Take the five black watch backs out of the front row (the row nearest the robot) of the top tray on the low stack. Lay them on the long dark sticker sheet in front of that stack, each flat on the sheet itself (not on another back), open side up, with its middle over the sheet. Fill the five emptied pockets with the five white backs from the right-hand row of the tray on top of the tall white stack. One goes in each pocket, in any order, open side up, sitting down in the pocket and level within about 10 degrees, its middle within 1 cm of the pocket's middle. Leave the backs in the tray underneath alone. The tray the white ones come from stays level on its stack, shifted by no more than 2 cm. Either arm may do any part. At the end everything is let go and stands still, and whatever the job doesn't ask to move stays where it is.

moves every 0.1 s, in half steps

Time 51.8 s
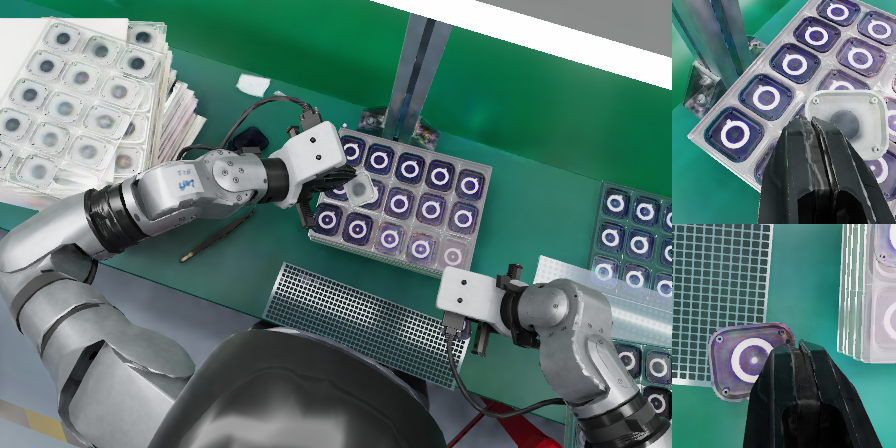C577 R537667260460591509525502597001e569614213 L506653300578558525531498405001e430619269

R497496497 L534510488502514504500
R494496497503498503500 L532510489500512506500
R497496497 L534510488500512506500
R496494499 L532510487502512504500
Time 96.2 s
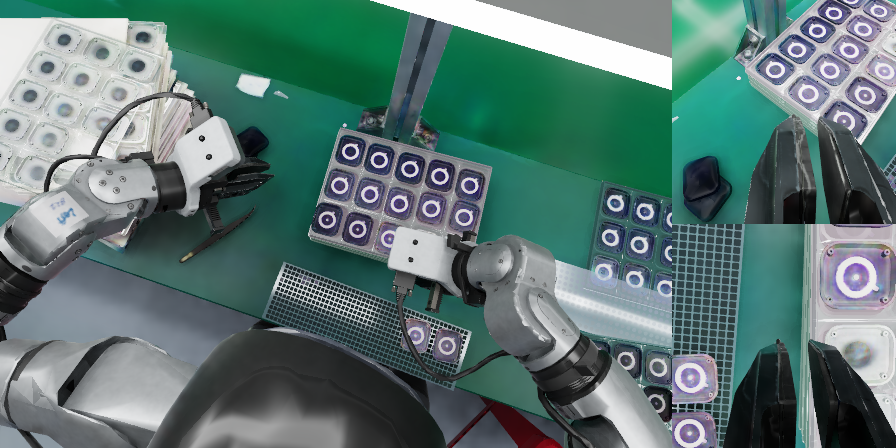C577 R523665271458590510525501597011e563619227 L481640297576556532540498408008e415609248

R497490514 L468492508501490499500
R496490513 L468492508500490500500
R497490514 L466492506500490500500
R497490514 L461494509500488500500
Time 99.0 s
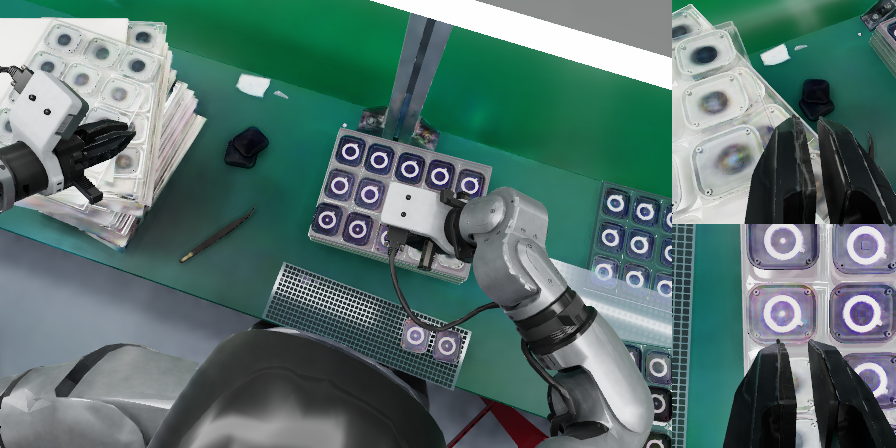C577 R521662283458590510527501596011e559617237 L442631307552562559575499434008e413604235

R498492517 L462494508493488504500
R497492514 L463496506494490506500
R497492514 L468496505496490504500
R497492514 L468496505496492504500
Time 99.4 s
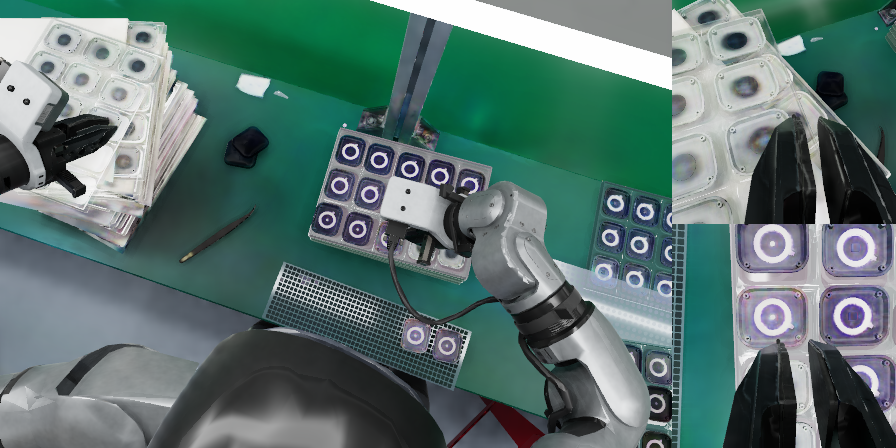C577 R521662284458590510527501596011e558617238 L438631308549564560578499438008e413603236

R497492514 L470496505496492504500
R497492511 L472498503496492504500
R497490511 L475498503496492504500
R497490511 L477498503496494504500
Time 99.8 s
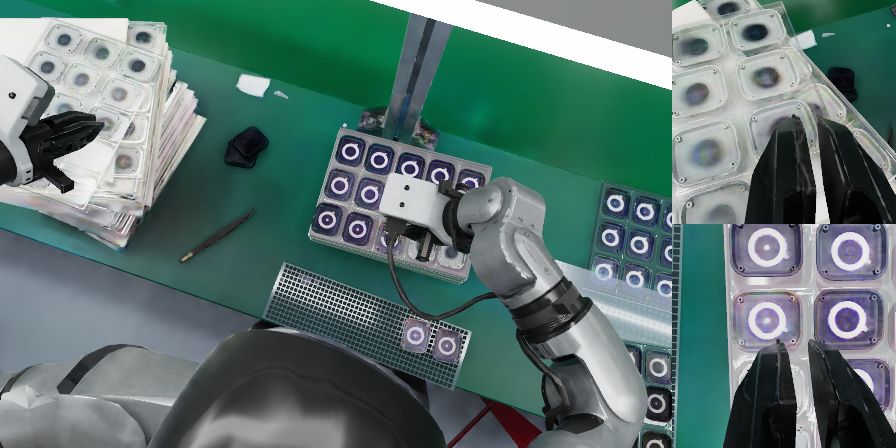C577 R521662286458590510527502596011e557617239 L434630309545566560580499441008e413602236

R497492511 L480498503492488506500
R496494510 L479498502489484509500
R496494510503500503500 L480498503486480509500
R496494510 L482498502487482507500
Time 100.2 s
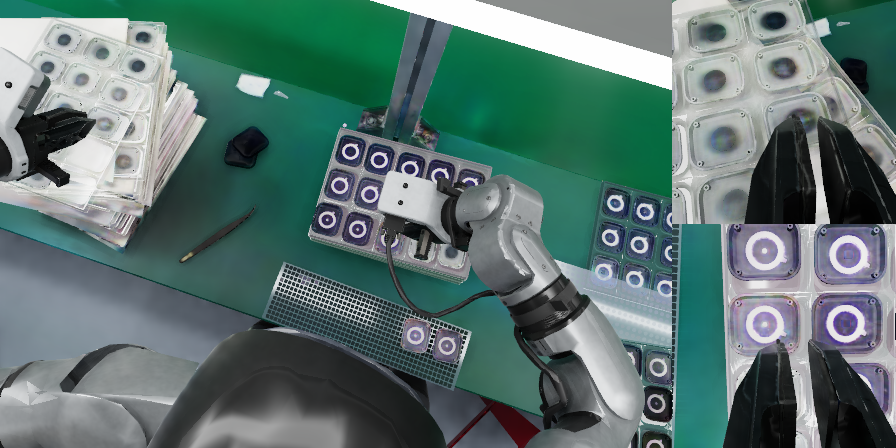C577 R521663286458590510527502596011e557617240 L432630309539570560584499446008e413600238

R497494511 L484500502489482506500
R497494509 L483500500487482505500
R497494509 L484500502486484506500
R497494509 L483500503486484506500
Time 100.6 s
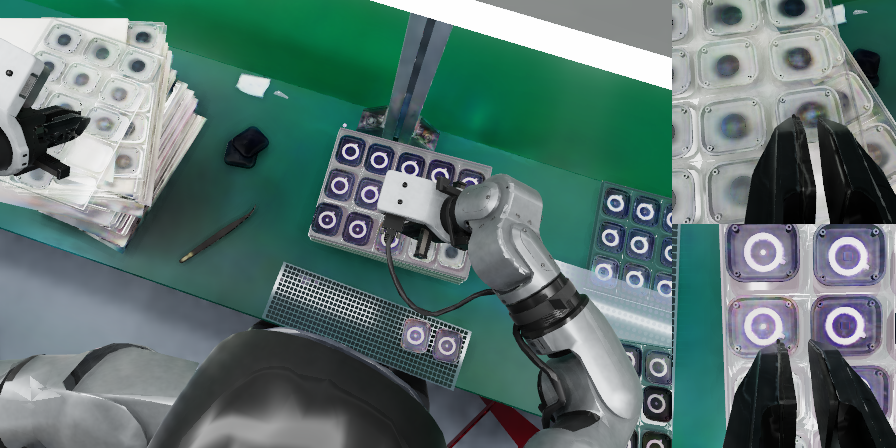C577 R520663286457590510527502596011e557617240 L430630310530576557589499454008e413598242

R497496509 L484500502489484506500
R497496509 L486502500487484505500
R497496509504502501500 L487504502487484505500
R496498507 L489506503485484505500
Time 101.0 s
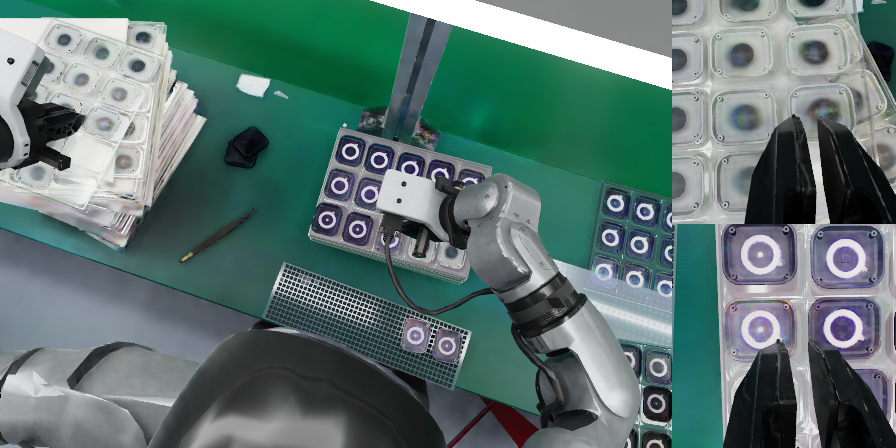C577 R520664287457590510527502596011e556618240 L428630310523581554592500461008e414596245

R496498507 L487508502485482505500
R496494507 L489508500487486505500
R499494507 L491508497490490502500e502484504
R499494507 L494506497494496500500e501484499
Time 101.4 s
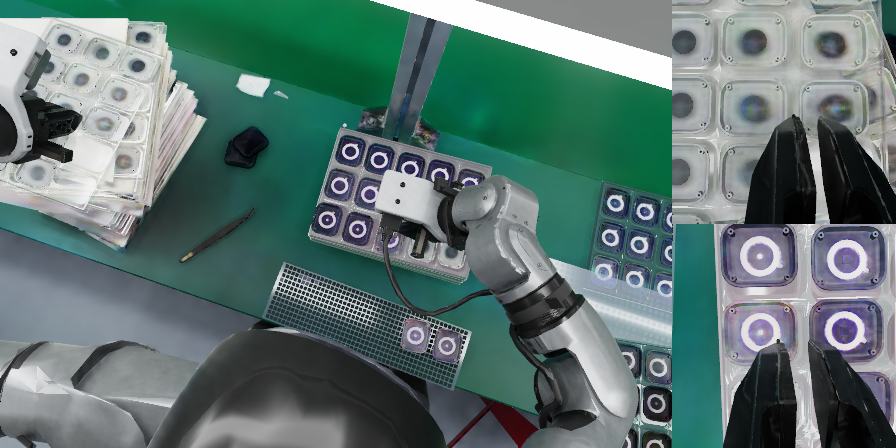C577 R520664287457590511528502596011e556618240 L427631310518584551594500467008e414595248

R499494507
R500494506 L500494506
R500494506
R500494506
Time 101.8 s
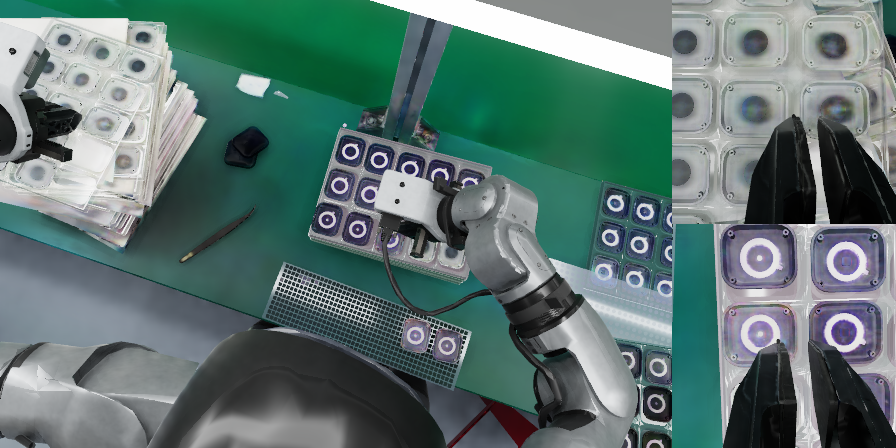C577 R519664287457589511528501596011e556618240 L427631310518584550595500467008e414594248

R500494506
R500496503
hold
hold
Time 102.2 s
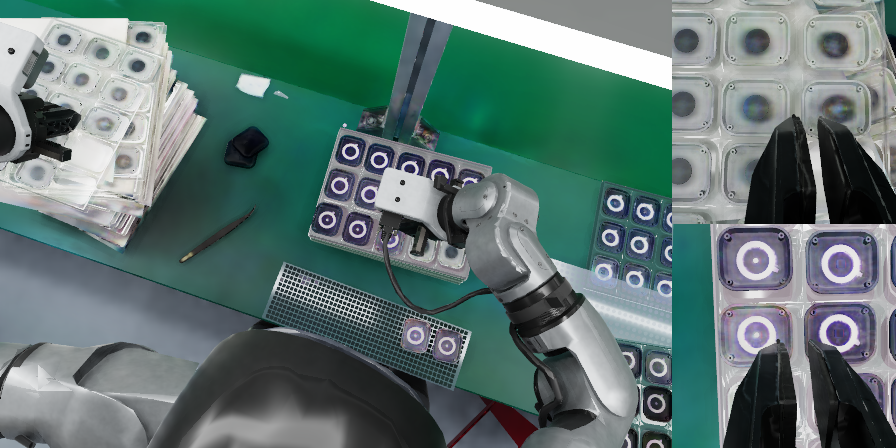C577 R519663288457589512528501596011e556618240 L427631310518584550595499468008e415593248

hold
R496504502 L501502501
R493508502 L502504504
R490512502 L503508506
R492514500 L502510504
R491514497 L503508503
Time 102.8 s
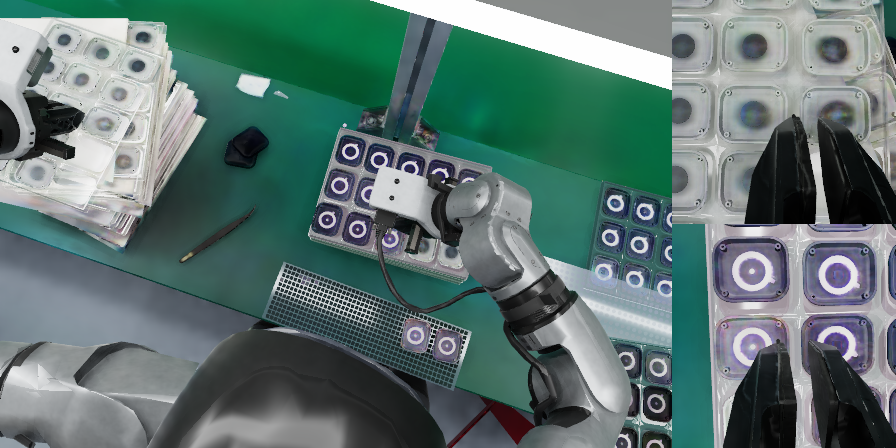C577 R518664289456589513528500596011e555618241 L427632311518584551595499467008e415593248

R496514496 L503508503
R497514494 L502510504
R497514494 L502512504e501490499
R497512494 L500510503e500490497
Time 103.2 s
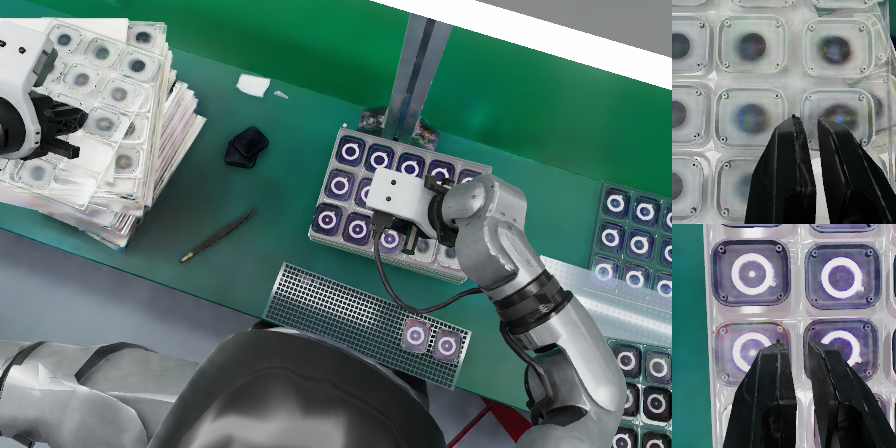C577 R517665289457589513528500596011e554619241 L427634312518585550595499467008e415593249

R498512496 L503506503
R498512496 L503500506
R498510496 L500504503
R500512494 L500508500
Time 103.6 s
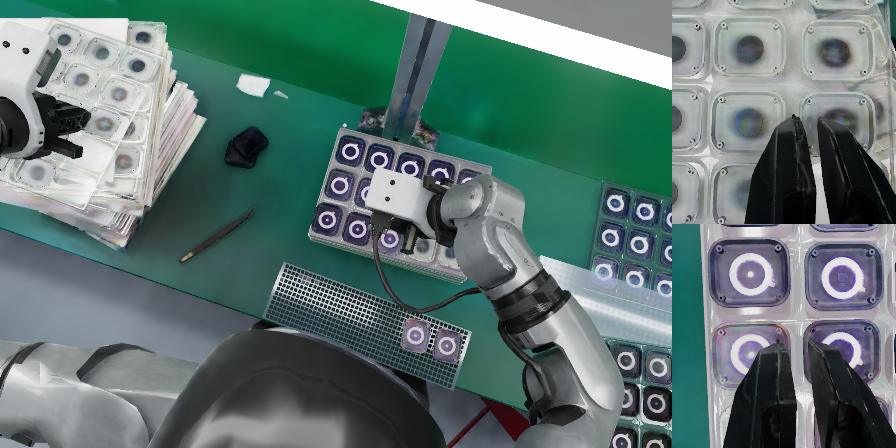C577 R517666289457589513528500596011e554619241 L428634312518584550594499467008e415592248

R500512494 L499510499
R500514494 L499510499
R498514493 L499508499
R498514493 L499508499
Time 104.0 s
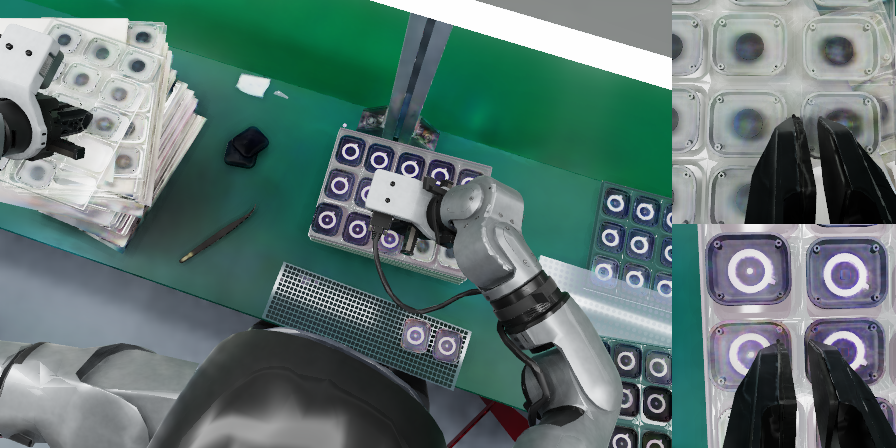C577 R517667289457589513528500596011e554620241 L428636312518584550594499467008e415592248

R497514494 L499506499
R500514494 L500506497
R500516494 L499506499
R500512494 L500504497
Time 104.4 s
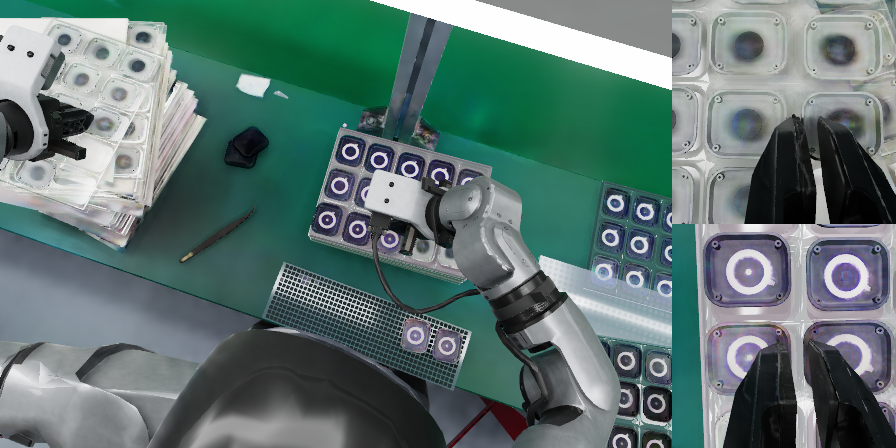C577 R517668289456589513528499596011e554620241 L428636312518584550595499467008e415592248

R501512493 L499504499
R501510493
R501510493
R501510493
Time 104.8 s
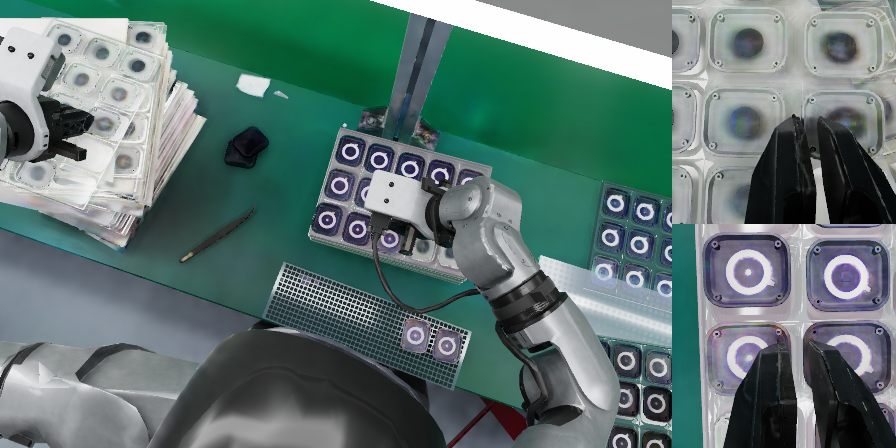C577 R517668289456589513527499596010e554620241 L428637312518585550595499468008e415593248

R501510493
R501510493
R501508493
R501508493
R501508493
R501508493
R501508493
R500508494
R501508493
R501502493
R501494493
R500492492
R500488492
R497490494
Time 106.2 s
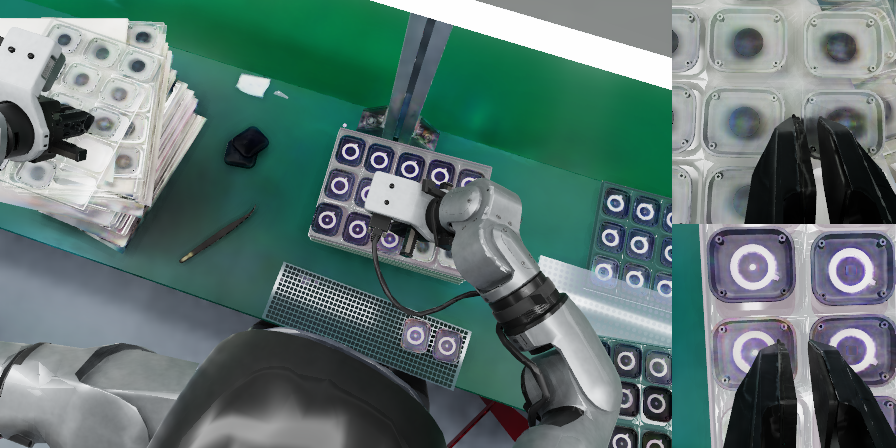C577 R517668288458590513529500596010e554620240 L428637312518584550595499468008e415593248

R497490497
R496494499
R497498500
R497500500
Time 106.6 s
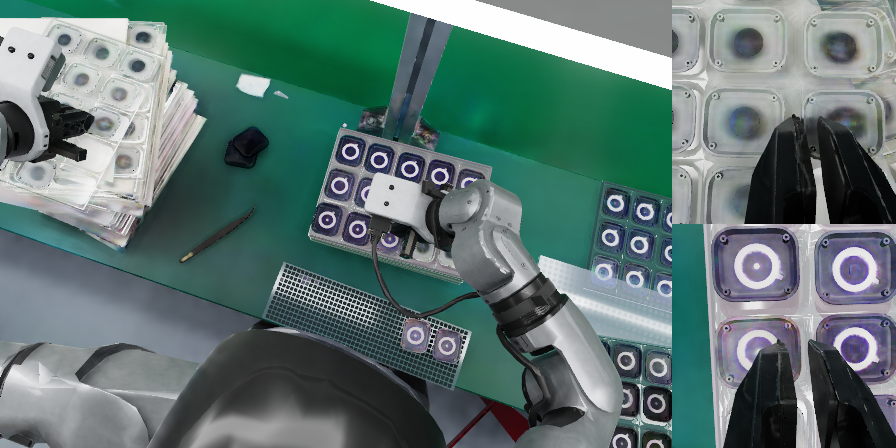C577 R517668287458590512529500596010e554620240 L428637312518584550595499468008e415593248

R497500500
R497500500
R496500502
R496502502
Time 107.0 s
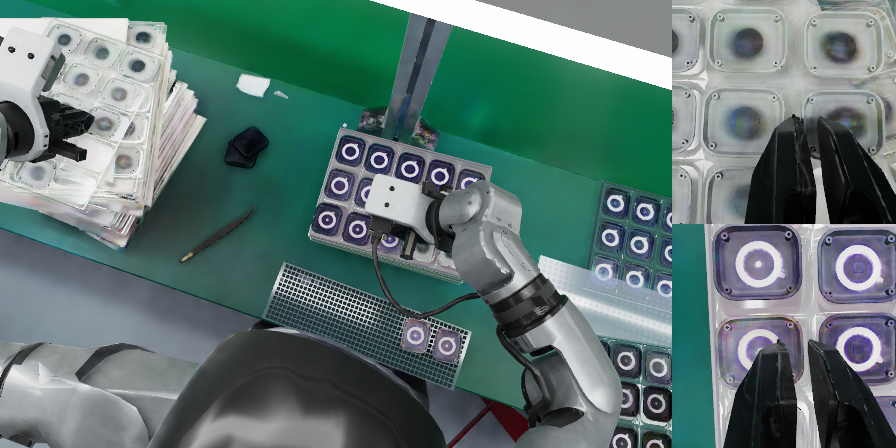C577 R517668287457590512528501596010e554620240 L428637312518584550595499468008e415593248

R496504502
R496504502
R497506503
R499504501
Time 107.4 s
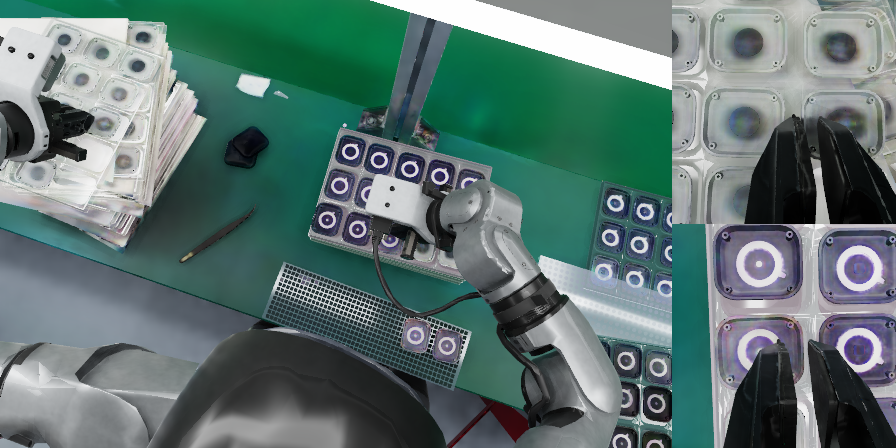C577 R517668287457589511527501596010e554620240 L428637312518584550595499468008e415593248

R500504503
R499504501
R500504503
R499504501
R500504503
R500504503
R500504503
hold
R499504501
R499504501
R499504501
R500504503
R502504504
R502504507
R500504506500502500490 L500500500500502500493
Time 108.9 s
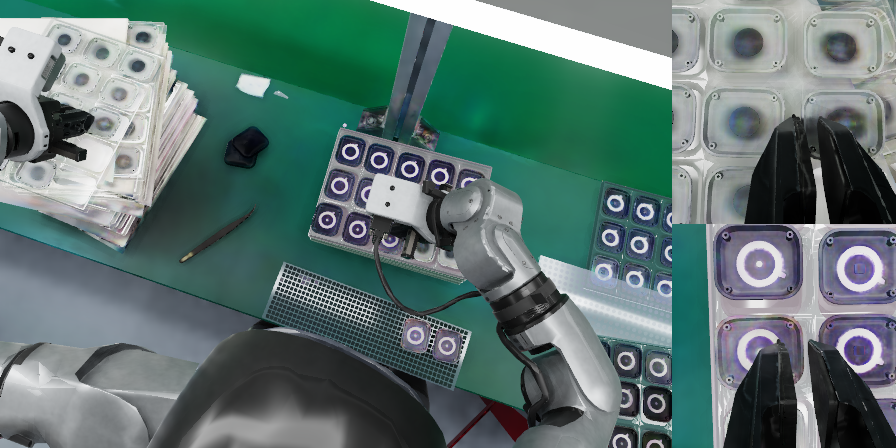C577 R517668288457589511527501596008e554620240 L428637312518584550595499468005e415593248

R500504506500502500490 L500500500500502500493
R500504503
R499504499
R499504499
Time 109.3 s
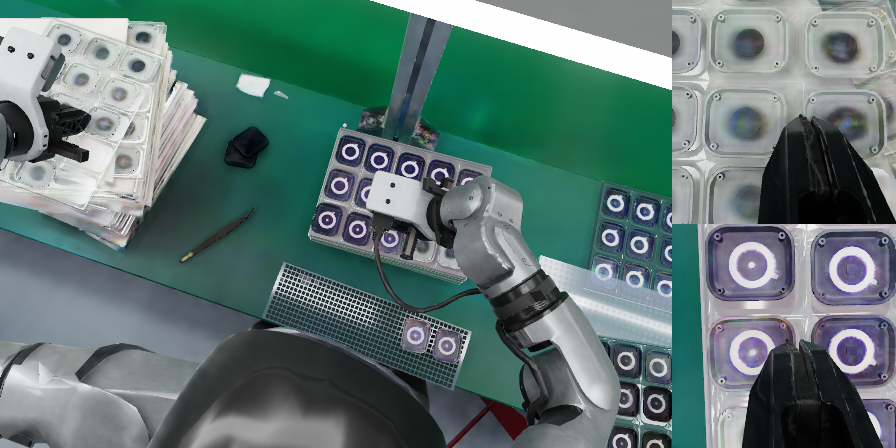C577 R517668288457589511527501596001e554620241 L428637312518584550594499467001e415593248

R499504499
R499498499 L500494500
R499492499 L500488500
R496484499 L500480500
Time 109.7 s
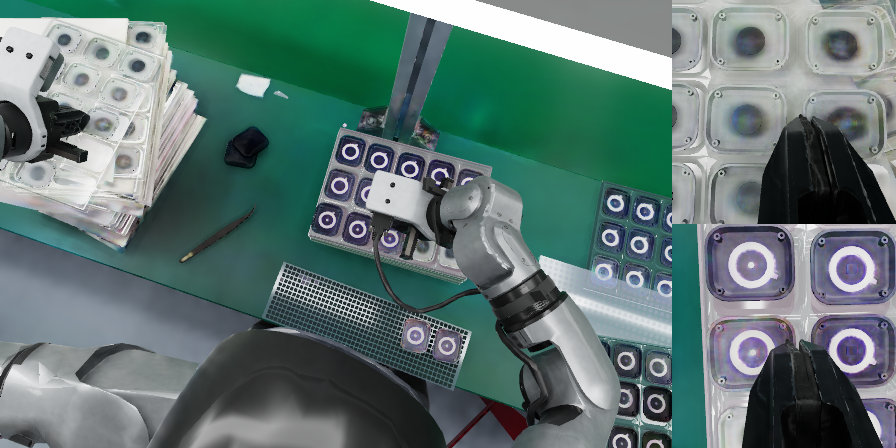C577 R517668288457590512528501596001e554620241 L427636312518585550594499467001e415592248

R496476499 L501474501
R496468502 L501472501
R497466503 L500470503
R496470502 L507476501511512497500
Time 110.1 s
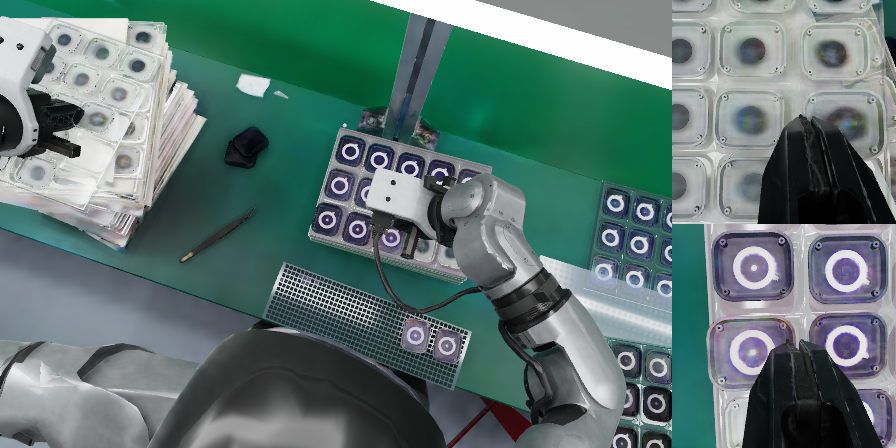C577 R518666288458590511528501596001e554619241 L428632312518585550594500467001e415592249

R496476499 L514482500520524494500
R494480497 L521488498527534490500
R496484496 L528490499527540490500
R494486494 L531496496520530491500
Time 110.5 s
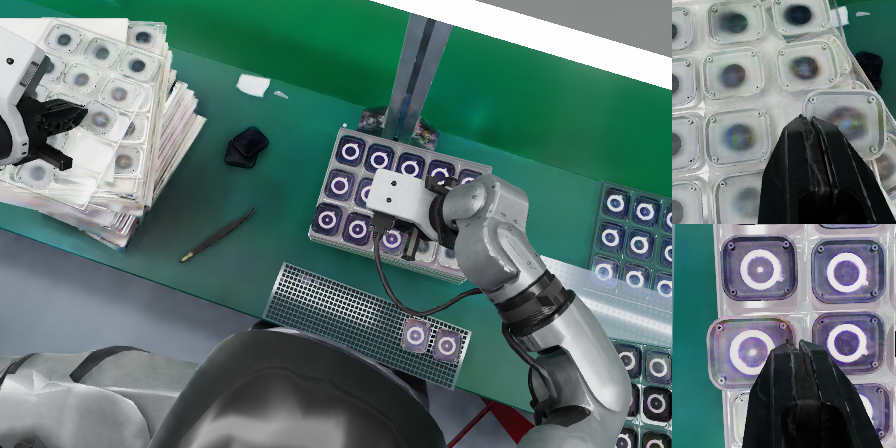C577 R518664287458590512528501596001e555618241 L430630312533575557587499451001e414594242

R496488493 L535498495511522494500
R494490492503498503500 L539500493507514496500
R496490490 L538500492507512496500
R494490492 L539500491506512494500
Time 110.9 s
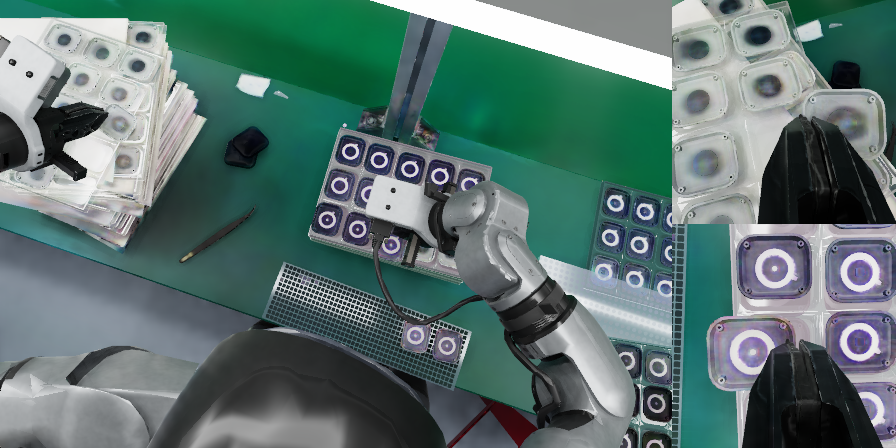C577 R517663285458590511528501596001e556619240 L436630310540572557582500443001e413596241

R496490493 L539502491506512494500
R497492492 L539500491506510494500
R497492494 L532500492506508494500
R497492494 L532502492504510496500
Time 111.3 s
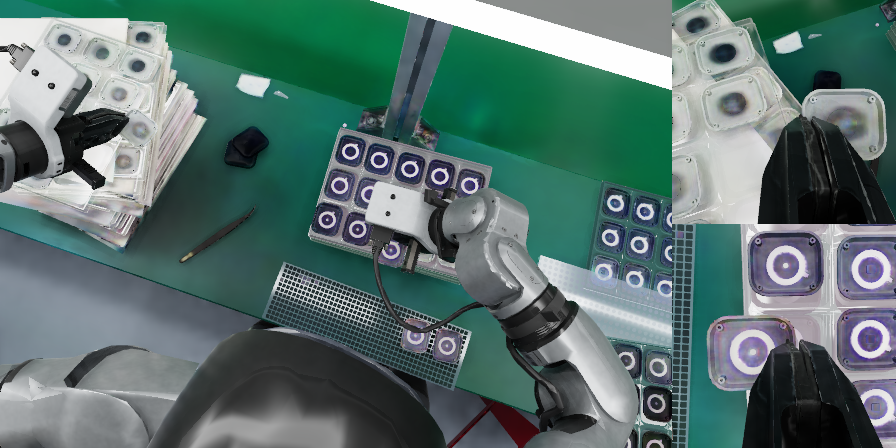C577 R517664284458590511527501596001e557619239 L442630309545569557579500439001e413597240

R497492494 L532504492503510494500
R497492492 L537504491504510493500
R496492493500498503500 L538504489504510493500
R496492493 L538504489506512494500
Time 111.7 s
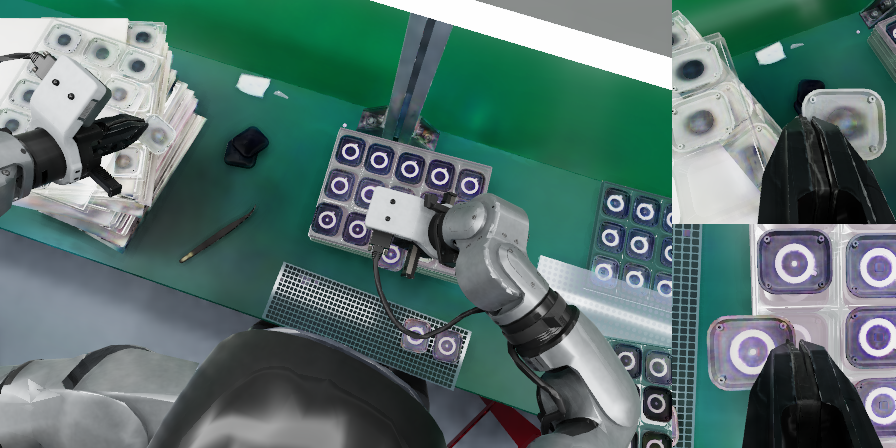C577 R517664282458590511527501596001e557619237 L448631308550566556575499434001e413598239

R497492492 L538504489506512494500
R497494489 L538504489506510494500
R497494492 L530504492504508496500
R496492493 L531506491503510494500
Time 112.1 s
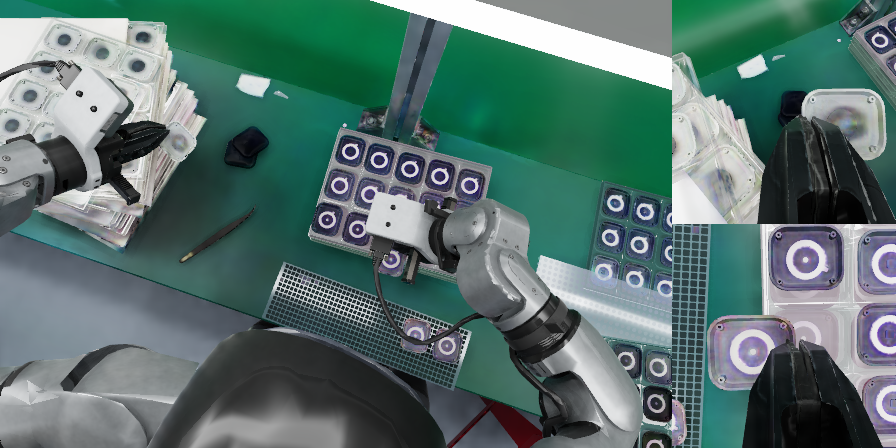C577 R517664280458590511527501596001e558620236 L453632306555563555571500429001e413600239

R496492493 L532506489503510494500
R497494492 L535508489503510494500
R496494490 L535508489503510494500
R497494492 L535508489503512494500
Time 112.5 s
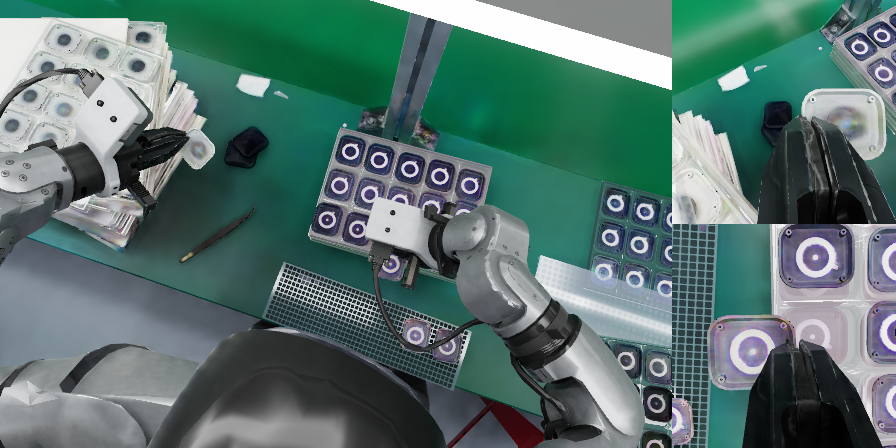C577 R517664279458590511527501596001e558620235 L459633305560560552566499425002e413601239

R497494492503498503500 L537508488504512493500
R497494492 L535508489506512494500
R496492493 L531506491504510496500
R496492493 L528508491503510497500
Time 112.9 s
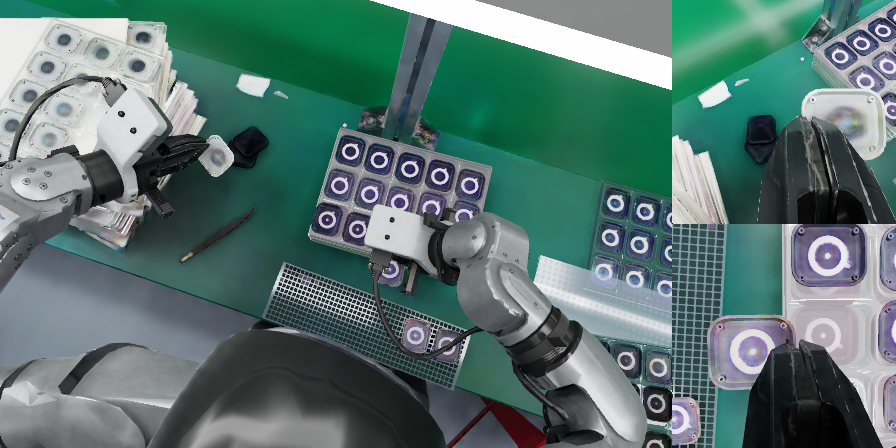C577 R517664277457590511526501596001e559620234 L463634303565557550562499422002e413602239

R498494493 L531510491501510496500
R497496492 L537510488501512496500
R497496492 L537512488501512496500
R497494492 L538512486503514497500
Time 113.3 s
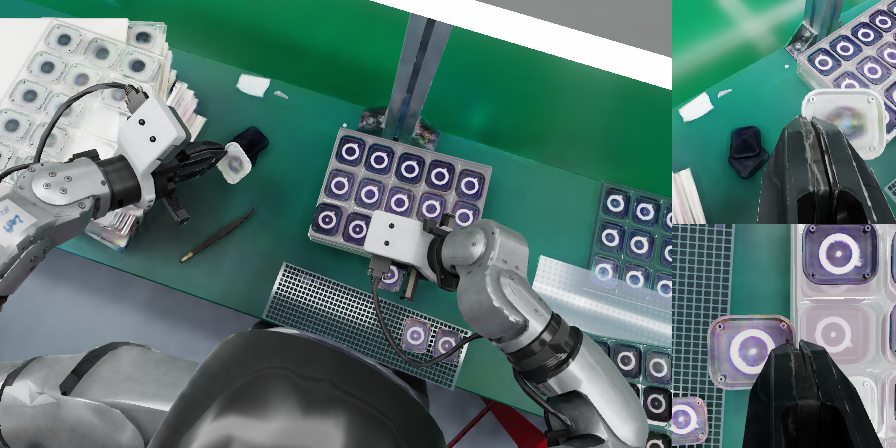C577 R517665276457590511526501596001e559621233 L469635302569554547557498418002e413603241

R498494493 L537512488504514496500
R498494493500498503500 L538512486503514494500
R498496493 L531510488501510496500
R497496492 L531510488500510497500
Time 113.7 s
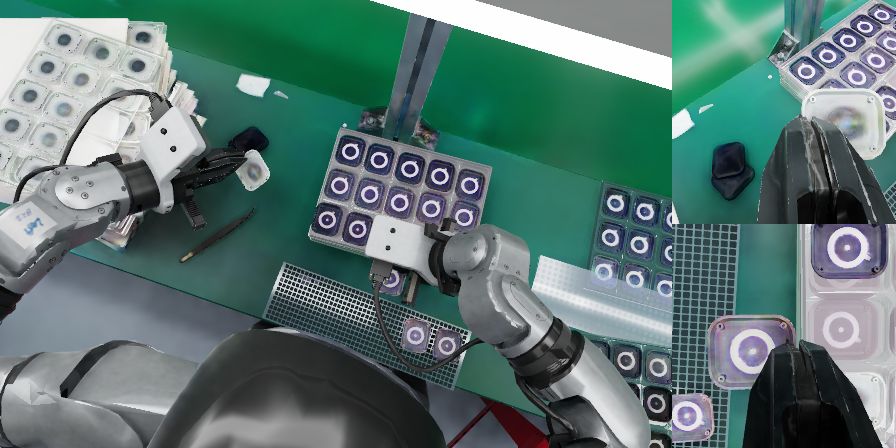C577 R517665274457590510526501596001e560621232 L474637301574552544552498414002e414605243

R496496493 L534510488500512497500
R497496492 L537512488501514496500
R497496492 L535514486501514496500
R498496490 L532516487500512497500
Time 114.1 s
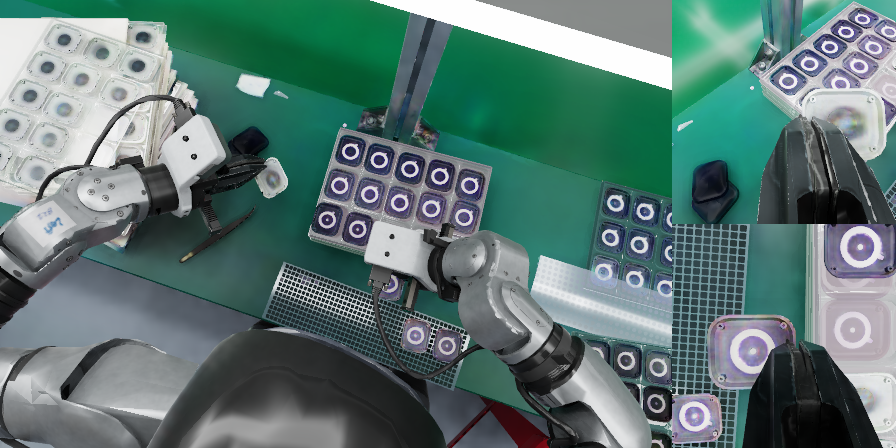C577 R517665273457589510526502597001e560621231 L480639299578549539545498411002e414605246

R497496492 L532516487501512499500
R498496490 L532516487500512497500
R497496492501498501500 L527514490500510497500
R498498493 L527514490499512499500e506494525
